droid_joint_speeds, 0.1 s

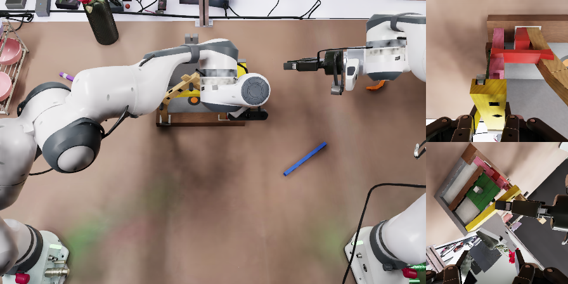R joints 27 10 -23 -132 93 112 84, 540 -265 250, 19 93 -31, -68 35 65, 61. L joints -49 46 -16 -75 57 129 89, 510 -124 174, 60 -1 -80, 0 100 -2, 33. Camera -188 0 1147, 45 -2 -89, -1 -100 1

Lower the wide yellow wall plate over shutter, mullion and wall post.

[0.00, 0.00, 0.00, 0.00, 0.00, 0.00, 0.00, 0.31, -0.07, -0.02, 0.10, -0.12, 0.23, 0.10, -0.29, 1.00]
